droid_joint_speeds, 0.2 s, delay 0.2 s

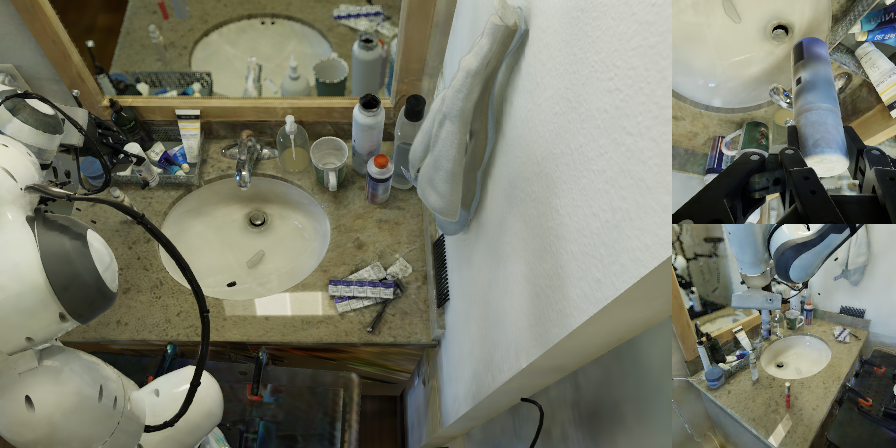R joints 38 3 -9 -124 -41 124 108, 537 165 277, 31 -45 -84, 83 56 0, 35. Camera -65 -288 1186, 46 4 -89, 7 -100 -1

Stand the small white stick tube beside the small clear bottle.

[0.11, 0.20, 0.10, 0.28, 0.07, -0.16, 0.10, 1.00]
